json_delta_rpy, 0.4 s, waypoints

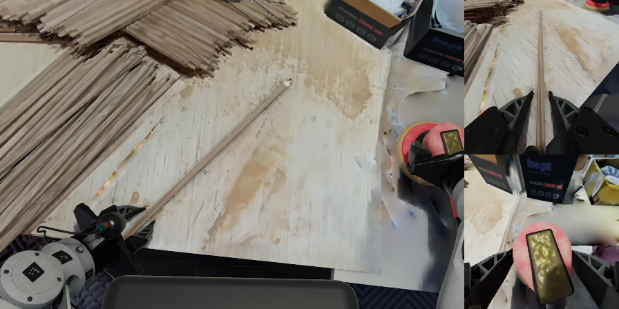R 306 -362 41, 62 -4 -79, -7 -100 0, 82. L 171 151 10, 47 -45 -76, -69 -72 0, 32. Camera 110 -3 815, 21 1 -98, 3 -100 0

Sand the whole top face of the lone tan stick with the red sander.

{"right": {"position": {"x": 0.0, "y": 0.0, "z": -0.1}, "rotation": {"roll": 0.0, "pitch": 0.4, "yaw": 0.0}, "grip": 0.50}, "left": {"rotation": {"roll": 0.0, "pitch": 0.1, "yaw": 0.1}, "grip": 0.00}}
